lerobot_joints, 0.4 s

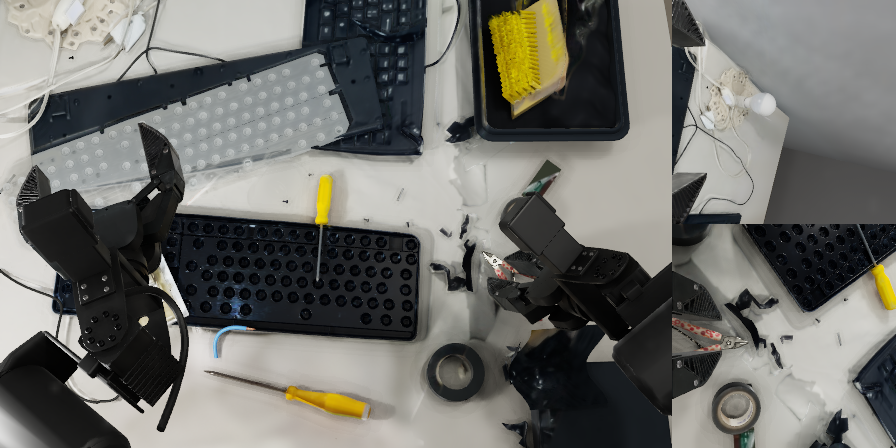R joints -3 -39 22 -131 -17 82 23, 369 -173 36, 30 31 -90, 72 -69 0, 28. L joints 10 26 -5 -141 52 38 55, 478 263 255, 91 23 -34, 29 -95 14, 106. Camera 152 45 1091, 26 -2 -96, -6 -100 0
{"right_j1.pos": -3.3, "right_j2.pos": -38.8, "right_j3.pos": 22.4, "right_j4.pos": -130.7, "right_j5.pos": -16.6, "right_j6.pos": 81.6, "right_j7.pos": 22.5, "right_grip.pos": 26, "left_j1.pos": 10.4, "left_j2.pos": 26.0, "left_j3.pos": -5.0, "left_j4.pos": -141.4, "left_j5.pos": 52.1, "left_j6.pos": 37.5, "left_j7.pos": 55.4, "left_grip.pos": 98}

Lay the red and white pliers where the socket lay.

{"right_j1.pos": -7.3, "right_j2.pos": -37.8, "right_j3.pos": 21.0, "right_j4.pos": -135.5, "right_j5.pos": -23.0, "right_j6.pos": 89.5, "right_j7.pos": 18.8, "right_grip.pos": 0, "left_j1.pos": 10.4, "left_j2.pos": 26.0, "left_j3.pos": -5.0, "left_j4.pos": -141.4, "left_j5.pos": 52.1, "left_j6.pos": 37.5, "left_j7.pos": 55.4, "left_grip.pos": 98}
